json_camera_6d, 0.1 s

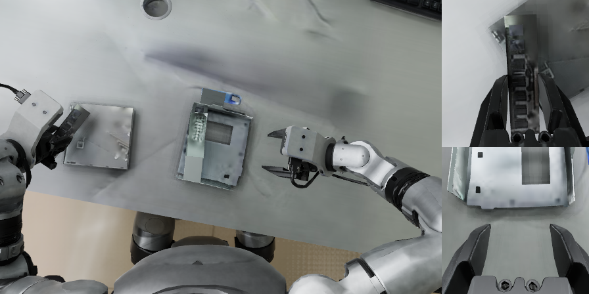R 95 9 668, -78 -7 62, 21 -97 15, 59. L -302 -24 657, 21 -29 93, 83 56 -1, 30. Camera 718, 7 -12 -99
{"right": {"position": [0.095, 0.009, 0.668], "rotation": [-0.593, -0.248, -0.766, 0.208, -0.966, 0.151], "gripper": 0.059}, "left": {"position": [-0.302, -0.024, 0.657], "rotation": [0.520, -0.775, -0.360, 0.829, 0.559, -0.007], "gripper": 0.030}}

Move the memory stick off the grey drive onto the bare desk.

{"right": {"position": [0.095, 0.009, 0.668], "rotation": [-0.593, -0.248, -0.766, 0.208, -0.966, 0.151], "gripper": 0.060}, "left": {"position": [-0.335, -0.029, 0.660], "rotation": [0.518, -0.772, -0.369, 0.828, 0.561, -0.012], "gripper": 0.018}}
